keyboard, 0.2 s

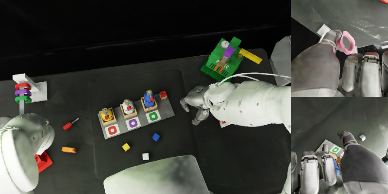R 168 928 253, 5 96 -28, 32 -28 -91, 40, tips -55 -70 201, -52 -119 200, -27 -76 100, -7 -79 93, 14 -82 85. L -425 904 207, -4 99 17, -99 -1 -15, 43, tips -49 70 197, -49 124 198, -26 77 98, -6 78 94, 16 80 88. Camera 1028, 0 94 33, 100 0 0

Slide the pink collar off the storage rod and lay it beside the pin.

R> z2 L> d1 r1 s5 x43
